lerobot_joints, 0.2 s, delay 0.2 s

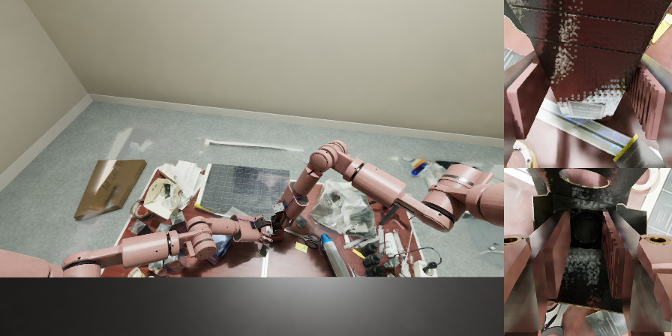R joints -53 89 55 -62 42 81 -64, 382 -88 123, -9 25 -96, 96 27 -2, 19. L joints -97 -112 141 -55 -7 21 14, 376 -76 70, 22 -72 -66, -96 -29 0, 42. Torso joints 15. Base. Camera 63 0 868, 61 1 -79, 0 -100 -1
{"right_j1.pos": -52.5, "right_j2.pos": 88.6, "right_j3.pos": 55.4, "right_j4.pos": -61.6, "right_j5.pos": 42.2, "right_j6.pos": 80.9, "right_j7.pos": -64.3, "right_grip.pos": 24, "left_j1.pos": -97.3, "left_j2.pos": -111.7, "left_j3.pos": 140.7, "left_j4.pos": -55.4, "left_j5.pos": -6.5, "left_j6.pos": 20.7, "left_j7.pos": 13.9, "left_grip.pos": 51, "t1.pos": 14.8, "forward.pos": 0.0, "left.pos": 0.0, "turn_left.pos": 0.0}

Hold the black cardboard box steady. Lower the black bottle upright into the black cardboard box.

{"right_j1.pos": -52.8, "right_j2.pos": 88.5, "right_j3.pos": 55.2, "right_j4.pos": -63.4, "right_j5.pos": 41.9, "right_j6.pos": 81.2, "right_j7.pos": -63.0, "right_grip.pos": 28, "left_j1.pos": -97.2, "left_j2.pos": -111.7, "left_j3.pos": 140.7, "left_j4.pos": -55.3, "left_j5.pos": -6.6, "left_j6.pos": 20.8, "left_j7.pos": 14.0, "left_grip.pos": 48, "t1.pos": 14.8, "forward.pos": 0.0, "left.pos": 0.0, "turn_left.pos": 0.0}
